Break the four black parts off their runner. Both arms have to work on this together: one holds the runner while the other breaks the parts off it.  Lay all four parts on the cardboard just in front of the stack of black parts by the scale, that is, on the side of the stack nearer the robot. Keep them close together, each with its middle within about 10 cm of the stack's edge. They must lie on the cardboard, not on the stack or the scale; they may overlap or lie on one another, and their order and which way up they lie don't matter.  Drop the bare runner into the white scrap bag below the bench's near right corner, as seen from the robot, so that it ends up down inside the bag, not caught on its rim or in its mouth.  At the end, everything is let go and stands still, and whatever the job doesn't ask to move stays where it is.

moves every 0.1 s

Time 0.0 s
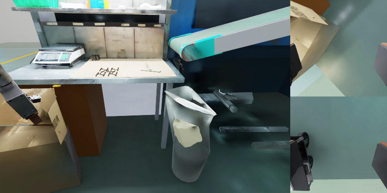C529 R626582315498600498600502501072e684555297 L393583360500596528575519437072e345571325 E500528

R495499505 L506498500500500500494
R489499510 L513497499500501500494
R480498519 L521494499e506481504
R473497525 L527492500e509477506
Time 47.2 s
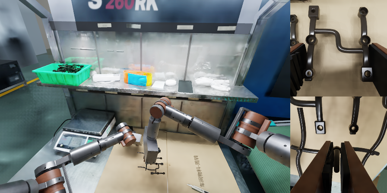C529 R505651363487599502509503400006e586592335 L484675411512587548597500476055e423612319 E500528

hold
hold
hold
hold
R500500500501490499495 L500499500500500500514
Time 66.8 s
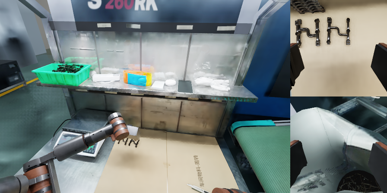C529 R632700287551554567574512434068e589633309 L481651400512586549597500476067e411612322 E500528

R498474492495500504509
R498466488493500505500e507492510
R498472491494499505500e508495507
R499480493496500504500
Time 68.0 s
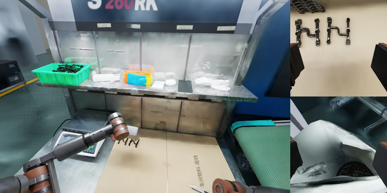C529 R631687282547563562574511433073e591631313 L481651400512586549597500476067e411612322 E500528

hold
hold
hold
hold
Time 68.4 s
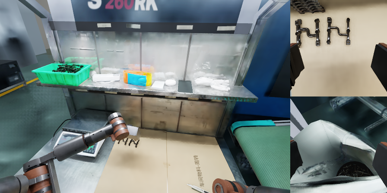C529 R631687282547563562574511433073e591631313 L481651400512586549597500476067e411612322 E500528

hold
hold
hold
hold
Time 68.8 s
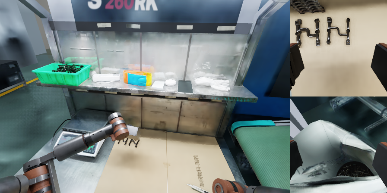C529 R631687282547563562574511433073e591631313 L481651400512586549597500476067e411612322 E500528

done
